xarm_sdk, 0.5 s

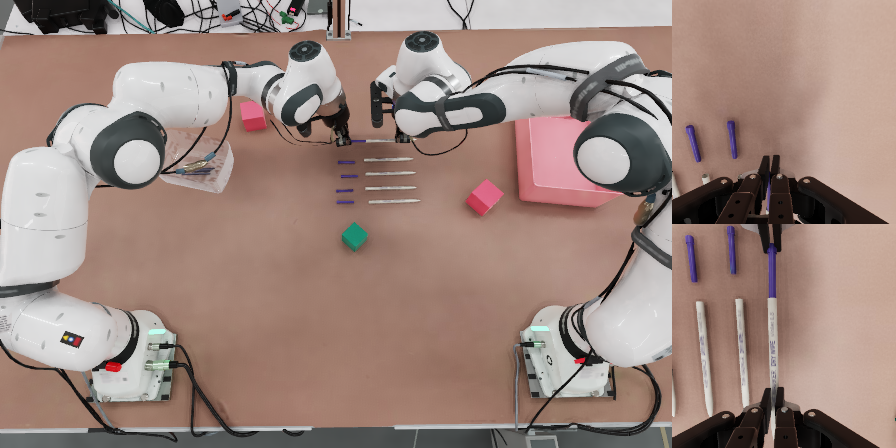R 546 -158 56, 0 0 -100, 100 1 0, 9. L 547 -9 44, -1 -26 -97, 100 4 -3, 7. Camera -93 21 1040, 36 0 -93, -1 -100 -1
right.set_servo_cartesian([546.5, -158.1, 56.2, 180.0, 0.1, 90.4])
right.set_gripper_position(85)
left.set_servo_cartesian([546.7, -8.9, 43.8, -178.5, 15.0, 92.5])
left.set_gripper_position(64)

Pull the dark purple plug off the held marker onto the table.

right.set_servo_cartesian([548.3, -207.0, 28.3, 180.2, 1.5, 91.4])
right.set_gripper_position(1)
left.set_servo_cartesian([546.7, 27.4, 20.9, -179.7, 15.0, 90.9])
left.set_gripper_position(1)
